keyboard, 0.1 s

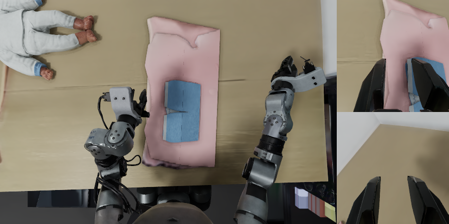R 367 564 157, 48 42 77, 59 49 -64, 29. L -96 529 64, 15 63 76, 98 -19 -4, 30. Camera 713, -2 100 1, 100 2 0

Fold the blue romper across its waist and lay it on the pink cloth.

esc
